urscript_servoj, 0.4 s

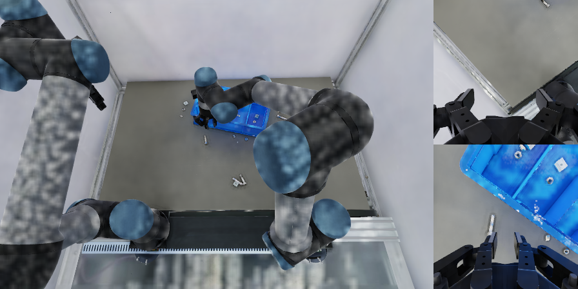R joints -152 -72 108 -126 -90 8, 420 73 107, 0 0 -100, 35 -94 0, 26. L joints -185 -115 101 -76 -91 35, 314 409 415, 1 -2 -100, -64 -77 1, 85. Camera -150 12 967, 48 3 -88, 0 -100 -4
servoj([-2.6503, -1.2601, 1.8916, -2.2060, -1.5695, 0.1371]) # right
rq_move(178) # right
servoj([-3.2270, -2.0026, 1.7586, -1.3324, -1.5862, 0.6116]) # left
rq_move(0) # left

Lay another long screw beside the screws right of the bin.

servoj([-2.5806, -1.1766, 1.9518, -2.3398, -1.5734, 0.2964]) # right
